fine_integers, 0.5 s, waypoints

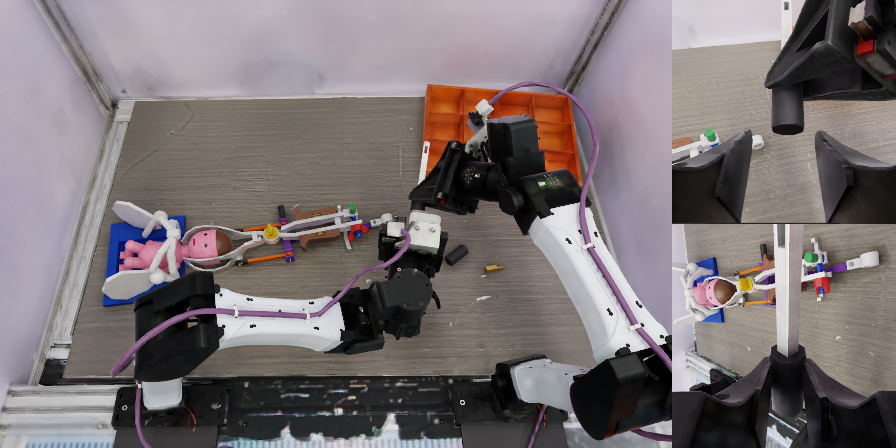R 295 -146 248, 55 55 -63, 2 -76 -65, 24. L 242 -128 239, 98 -20 -2, -20 -98 3, 47. Camera -162 -9 962, 49 1 -87, -1 -100 -2
29488,-14644,24772,-23459,2282,-7072,2358,24209,-12837,23888,21241,-1817,20796,4704

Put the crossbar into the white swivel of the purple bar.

29488,-14645,24772,-23454,2244,-7033,0,26185,-13612,24023,21203,-1770,20759,4752
